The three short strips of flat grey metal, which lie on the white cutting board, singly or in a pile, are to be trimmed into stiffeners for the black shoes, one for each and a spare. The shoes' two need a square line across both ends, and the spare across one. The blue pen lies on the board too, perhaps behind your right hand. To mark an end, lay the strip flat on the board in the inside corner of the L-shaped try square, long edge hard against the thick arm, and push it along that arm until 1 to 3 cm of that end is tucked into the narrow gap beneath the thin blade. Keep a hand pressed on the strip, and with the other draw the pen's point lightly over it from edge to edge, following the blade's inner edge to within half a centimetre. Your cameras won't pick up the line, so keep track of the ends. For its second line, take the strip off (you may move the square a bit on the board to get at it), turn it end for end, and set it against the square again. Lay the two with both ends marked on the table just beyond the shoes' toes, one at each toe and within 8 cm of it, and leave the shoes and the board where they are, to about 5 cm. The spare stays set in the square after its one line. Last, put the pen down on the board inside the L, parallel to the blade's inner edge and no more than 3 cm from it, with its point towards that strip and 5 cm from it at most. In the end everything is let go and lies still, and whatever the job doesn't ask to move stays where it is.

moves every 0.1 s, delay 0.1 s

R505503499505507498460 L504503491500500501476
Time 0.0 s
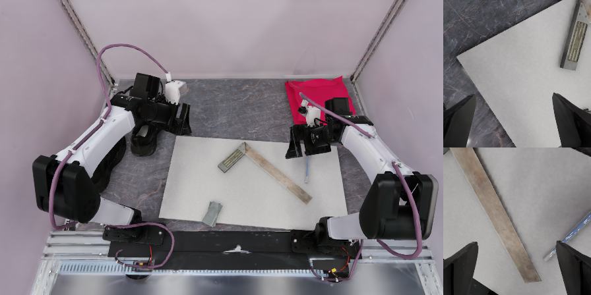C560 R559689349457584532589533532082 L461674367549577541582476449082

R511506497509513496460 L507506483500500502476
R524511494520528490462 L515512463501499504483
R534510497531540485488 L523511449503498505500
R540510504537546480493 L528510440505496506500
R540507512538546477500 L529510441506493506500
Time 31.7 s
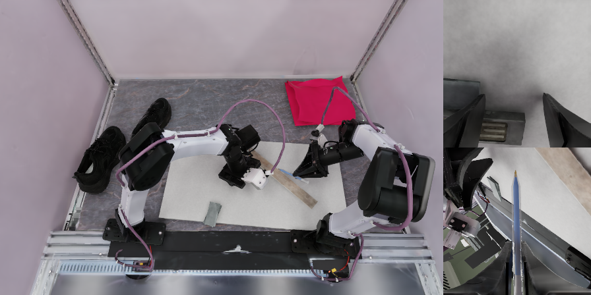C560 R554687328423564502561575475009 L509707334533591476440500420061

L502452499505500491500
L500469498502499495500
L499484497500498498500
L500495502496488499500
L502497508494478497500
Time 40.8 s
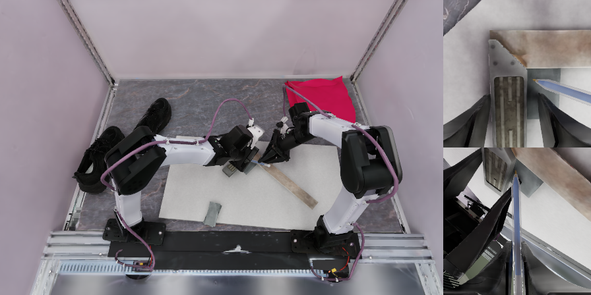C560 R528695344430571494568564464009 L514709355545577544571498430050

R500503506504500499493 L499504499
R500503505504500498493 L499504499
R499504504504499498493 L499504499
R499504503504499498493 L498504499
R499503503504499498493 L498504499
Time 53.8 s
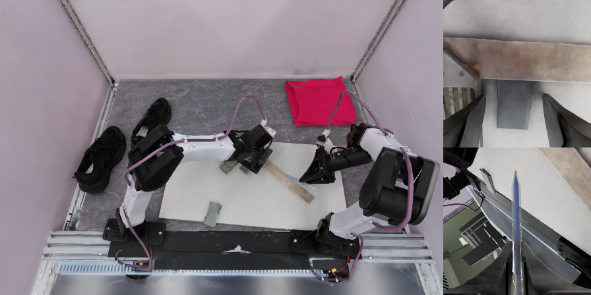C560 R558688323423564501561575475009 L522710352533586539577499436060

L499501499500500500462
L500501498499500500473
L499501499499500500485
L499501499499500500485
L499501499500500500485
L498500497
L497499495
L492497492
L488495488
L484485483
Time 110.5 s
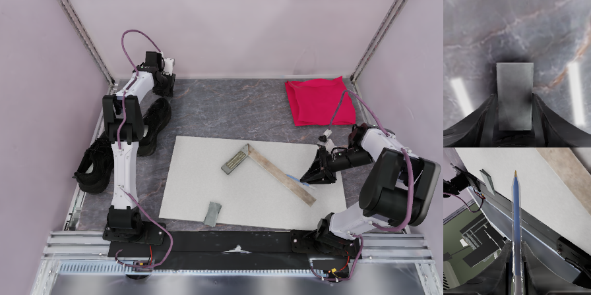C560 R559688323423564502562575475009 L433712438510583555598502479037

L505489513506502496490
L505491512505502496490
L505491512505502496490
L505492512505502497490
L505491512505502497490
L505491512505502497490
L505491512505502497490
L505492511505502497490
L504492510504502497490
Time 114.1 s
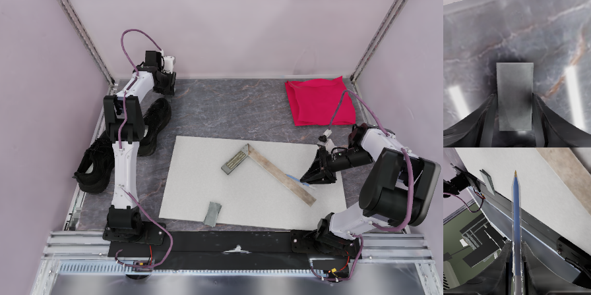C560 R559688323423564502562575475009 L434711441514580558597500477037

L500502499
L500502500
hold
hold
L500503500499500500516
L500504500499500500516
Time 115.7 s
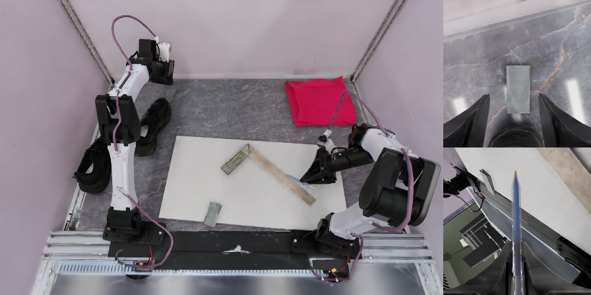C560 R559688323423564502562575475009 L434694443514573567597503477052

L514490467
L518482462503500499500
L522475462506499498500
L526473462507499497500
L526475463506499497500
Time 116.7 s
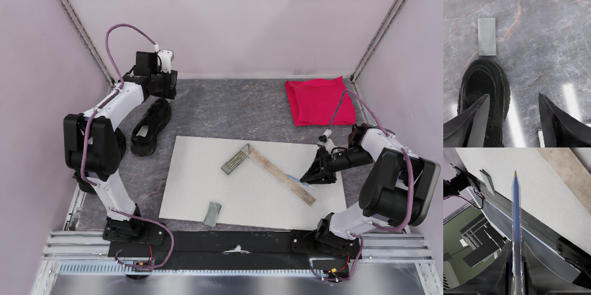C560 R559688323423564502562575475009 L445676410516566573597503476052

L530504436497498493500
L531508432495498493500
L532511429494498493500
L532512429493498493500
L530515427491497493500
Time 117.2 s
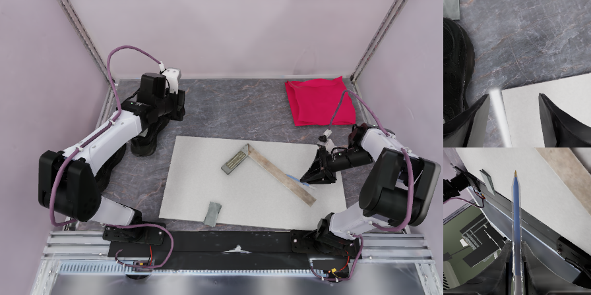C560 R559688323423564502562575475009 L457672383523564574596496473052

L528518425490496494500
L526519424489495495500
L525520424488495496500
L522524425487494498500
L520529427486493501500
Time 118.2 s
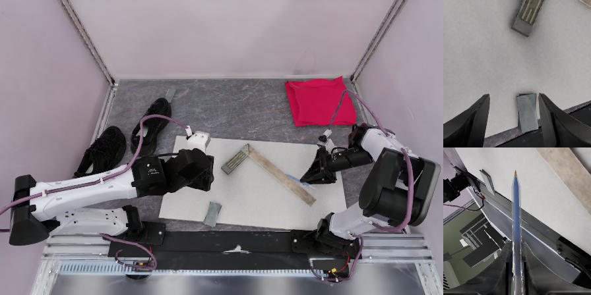C560 R559688323423564502562575475009 L483681323533575557593483467052

L511542447489489518500
L506537464493489513500
L502535477496490511500
L497531492499492508500
L495530499500493507500
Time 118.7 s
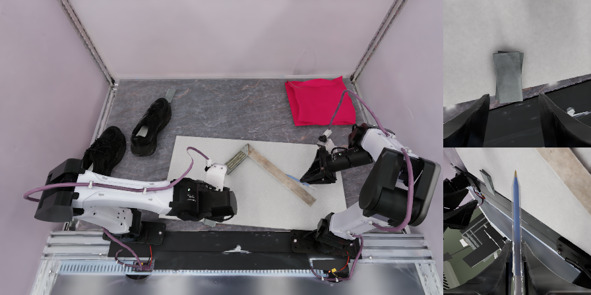C560 R559688323423564502562575475009 L488695305520586547596492473052

L493525501501495507500
L491522501501497508500
L491517501501498508500
L490516501501498509500
L489516501501498509500
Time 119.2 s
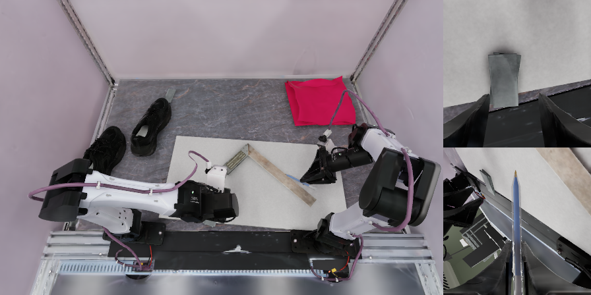C560 R559688323423564502562575475009 L490698304520586547597490476052

L489516500501498509500
L489515501501498509500
L490510501502499507500
L493504501502499504500
L495500501
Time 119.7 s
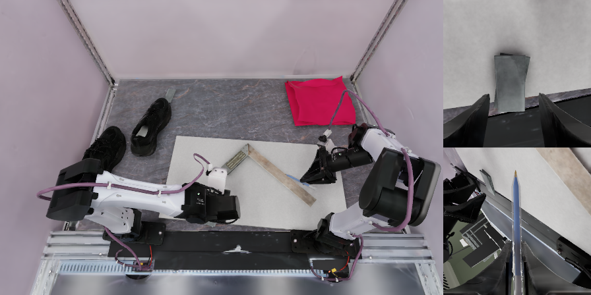C560 R559688323423564502562575475009 L487702305513587548598497479052

L498500500
L499500500
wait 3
L501503500
L501506500
L501512500
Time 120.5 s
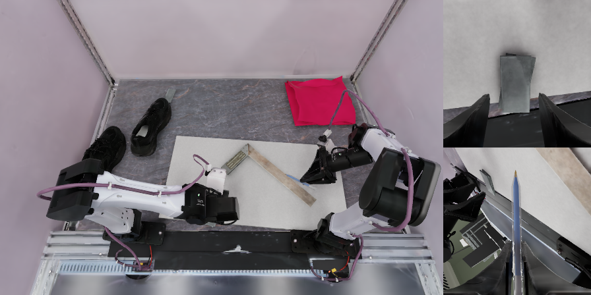C560 R559688323423564502562575475009 L486702305512587549598499479052

L504515500
L505515500
L507513500
L509508500
L509505500
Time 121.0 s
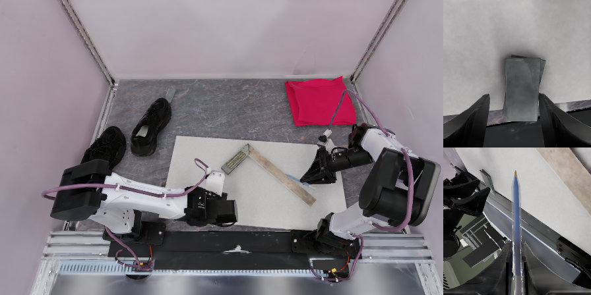C560 R559688323423564502562575475009 L485707305510587549598501479052

L508503500
L506502500
L505501500
L505501500
L505500500
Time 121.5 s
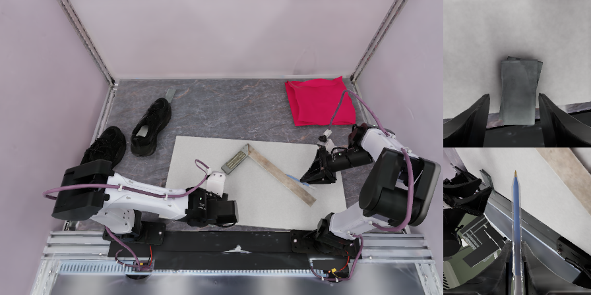C560 R559688323423564502562575475009 L486708305511587549598500479052

L505500500
L504500500
L503500500
L502500500
hold
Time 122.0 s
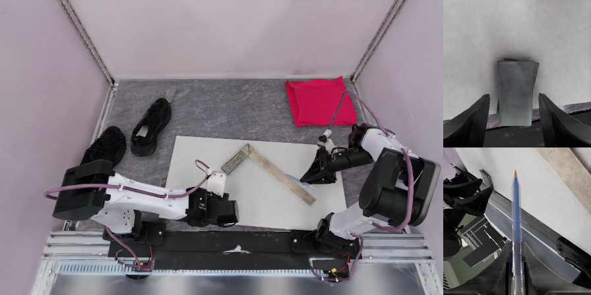C560 R559688323423564502562575475009 L487708305512586549598498479052

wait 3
L500500500499500501500
L500500499498500500500
hold
L500500498497499500500
L500500498
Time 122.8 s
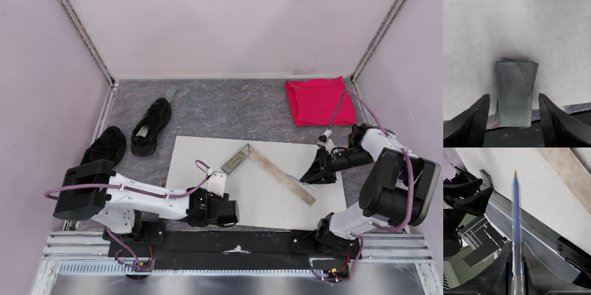C560 R559688323423564502562575475009 L487709305512587549598498479052

L501500497
L501499498
L500499498
hold
hold
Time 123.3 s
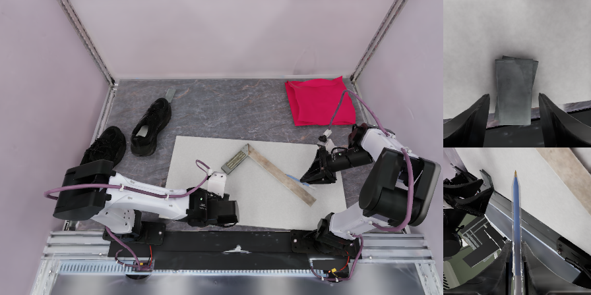C560 R559688323423564502562575475009 L487709304512587547598498479052

hold
L502498501
L502498501
L502498501
hold
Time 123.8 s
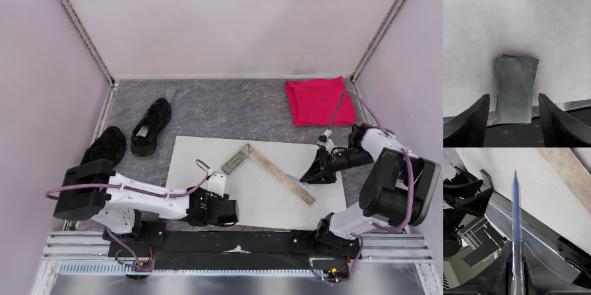C560 R559688323423564502562575475009 L487709304512588546598498479052

hold
hold
L501500501500500499471
L501500501500500499471
L501500500500500499479
L501500500500500499487
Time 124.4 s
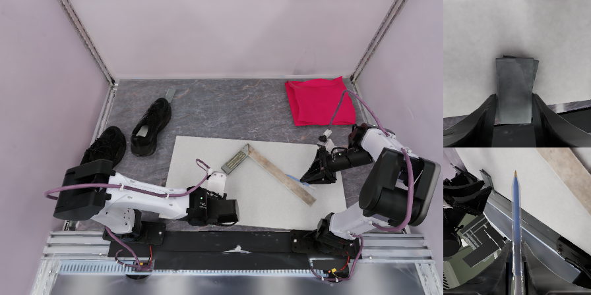C560 R559688323423564502562575475009 L487709304511588546598498479037

L501500500500500499486
L501500500500500499486
L501493500
L501487500
L500471500
L500456500
L500451501
L496455501501501501490
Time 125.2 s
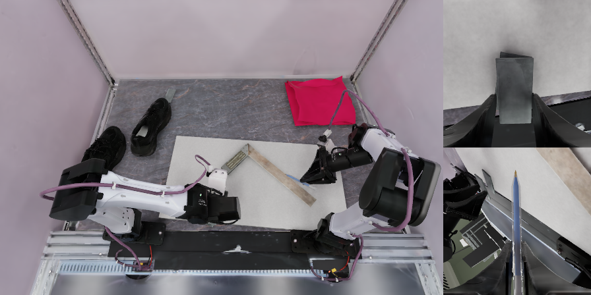C560 R559688323423564502562575475009 L489701304514588546598496479037

L499471512501505504490
L505482523501510505490
L521487541501517505490
L536489552502524504490
L550494559502530503490
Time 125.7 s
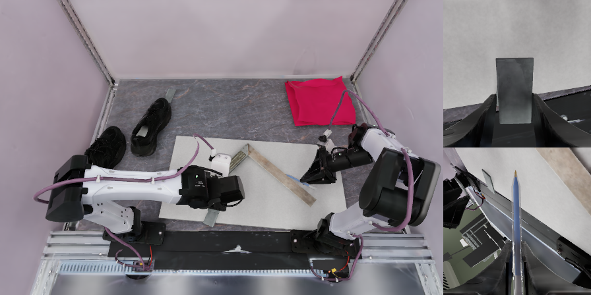C560 R559688323423564502562575475009 L492690313515588546597496475037

L556499560502533501490
L558506559502535500490
L559511558503536499490
L553516549503533499490
L546518541503529498490
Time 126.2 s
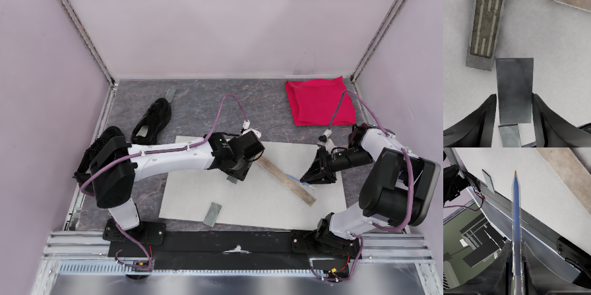C560 R559688323423564502562575475009 L510693337524589539585500448037

L533520525503522497490
L524521514502515497490
L517517506502510496490
L513515503502507496490
L509511501502505497490
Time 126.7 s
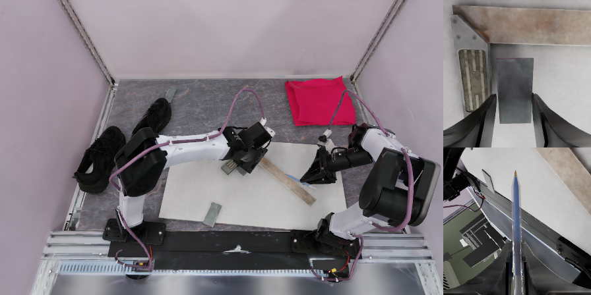C560 R559688323423564502562575475009 L518701346532588535574500433037

L505510500501504498490
L503509499500503499490
L503508499
L502509498
L501509498
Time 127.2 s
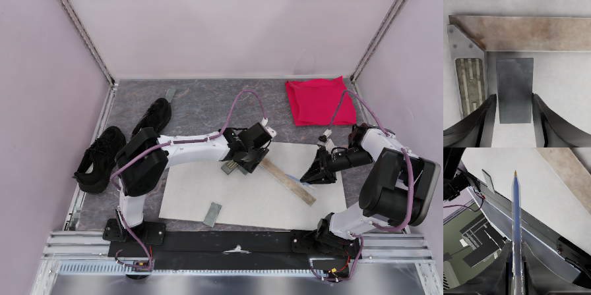C560 R559688323423564502562575475009 L520702346534587536573500432037

L501508498
L501505499
hold
hold
hold
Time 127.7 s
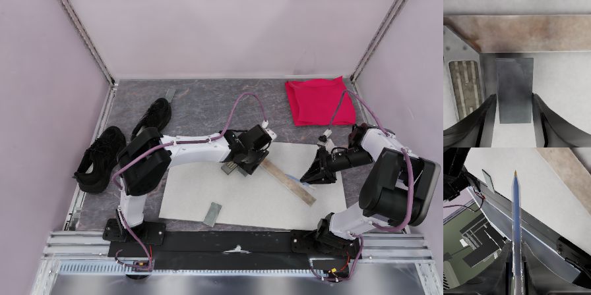C560 R559688323423564502562575475009 L520704346535587535572499430037

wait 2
L498502498
L497505497500501500490
L497509497
L498511497
L501508499
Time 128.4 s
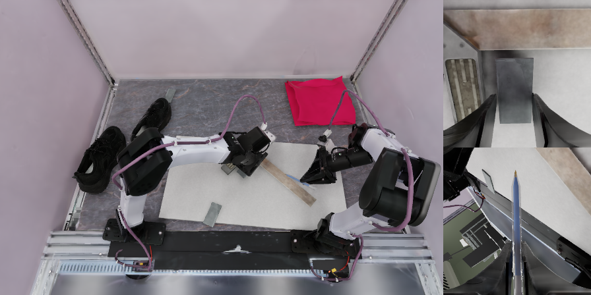C560 R559688323423564502562575475009 L519707345534588534571500430037

L502507500
L502505500
L502504500
L501503500
L501502500
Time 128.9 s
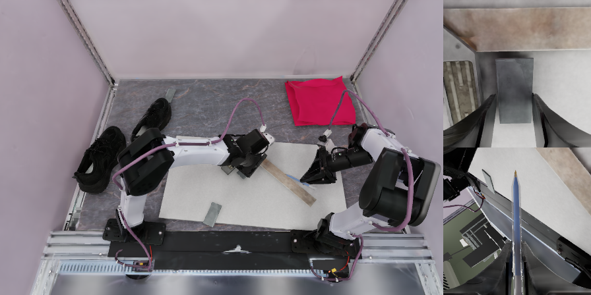C560 R559688323423564502562575475009 L519709345535587535571499430037

L500502499
L500502499
L500502499
hold
hold
hold
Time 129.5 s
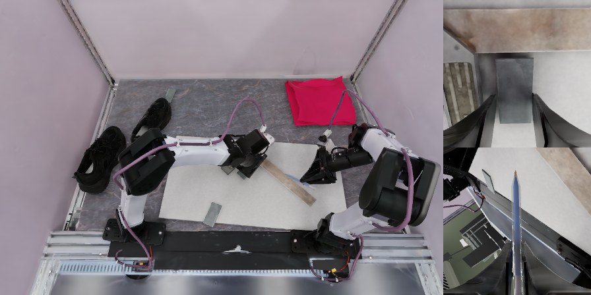C560 R559688323423564502562575475009 L519709345535587535571499430037

hold
L500501499500500500524
L500502499500500500524
L500499499500500501521
L500495499
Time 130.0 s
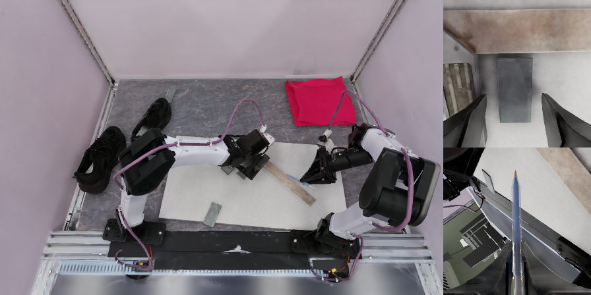C560 R559688323423564502562575475009 L519709345536587535571499430060

L500481498
L500466497
L502454498
L503444499
L500451500
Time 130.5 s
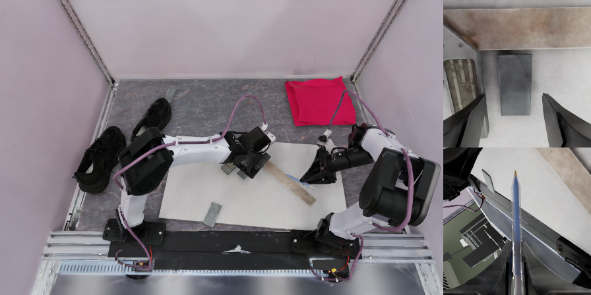C560 R559688323423564502562575475009 L519705345533588533571500429060

L497459500
L491472508500500499500
L486480517499500500500
L483484526499500500500
L480485535499499500500
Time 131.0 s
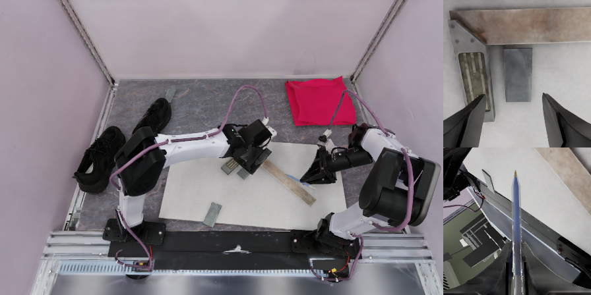C560 R559688323423564502562575475009 L516700348532589532571500429060

L484492531
L489500524
L496512512
L500521506500502500500
L501524502
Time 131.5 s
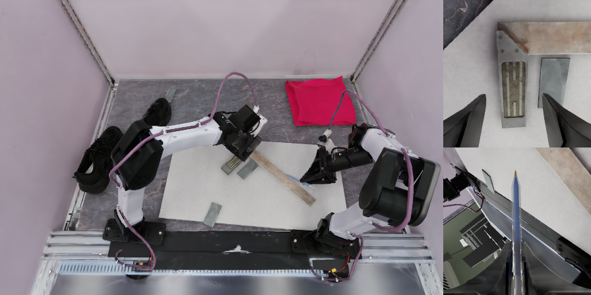C560 R559688323423564502562575475009 L512700357532589533572500430060

L499523501
L501515502
L502508503
L501504503
L500503501
